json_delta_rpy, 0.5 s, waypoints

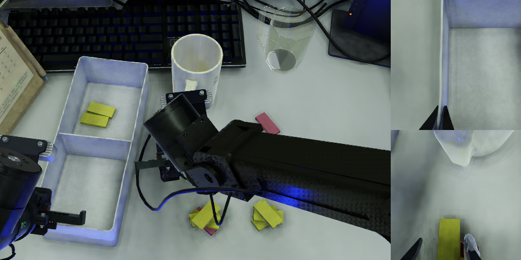R 353 -26 33, 53 9 -84, 17 -99 -1, 34. L 260 189 60, 56 -8 -83, -14 -99 0, 2. Camera -5 -5 711, 51 -4 -86, -1 -100 4

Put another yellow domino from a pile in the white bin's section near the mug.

{"right": {"position": {"x": 0.0, "y": 0.0, "z": -8.0}, "rotation": {"roll": -0.3, "pitch": 0.7, "yaw": 0.6}, "grip": 0.39}, "left": {"position": {"x": 0.1, "y": 0.5, "z": 0.9}, "rotation": {"roll": 0.2, "pitch": 0.0, "yaw": -0.1}, "grip": 0.00}}
